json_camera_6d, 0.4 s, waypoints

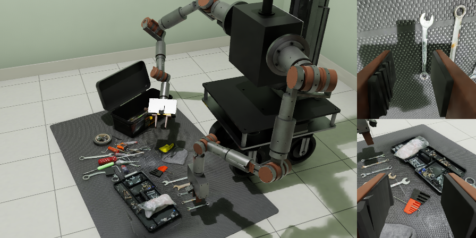R -91 35 1981, -8 90 -43, -100 -6 7, 40. L 84 356 1770, -1 83 56, -34 -53 78, 30. Camera 1381, 0 -83 -56
{"right": {"position": [-0.091, 0.035, 1.981], "rotation": [-0.036, -0.434, -0.900, -0.996, -0.061, 0.069], "gripper": 0.040}, "left": {"position": [0.084, 0.356, 1.770], "rotation": [-0.941, 0.184, -0.285, -0.340, -0.528, 0.779], "gripper": 0.030}}

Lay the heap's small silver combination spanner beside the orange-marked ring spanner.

{"right": {"position": [-0.091, 0.035, 1.982], "rotation": [-0.036, -0.434, -0.900, -0.996, -0.061, 0.069], "gripper": 0.040}, "left": {"position": [0.093, 0.343, 1.702], "rotation": [-0.940, 0.187, -0.286, -0.342, -0.526, 0.779], "gripper": 0.030}}
